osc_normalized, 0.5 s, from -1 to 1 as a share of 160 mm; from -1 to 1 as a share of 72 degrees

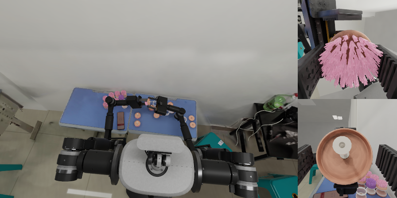R 484 63 258, 4 95 31, 100 -4 0, 70. L 485 83 258, -4 -96 29, 0 29 96, 49. Camera -91 36 1301, 50 3 -87, 8 -100 1

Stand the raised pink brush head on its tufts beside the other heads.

[-0.003, 0.013, -0.001, 0.003, 0.000, 0.002, -0.42, 0.005, 0.007, -0.001, -0.005, 0.000, -0.001, -0.05]
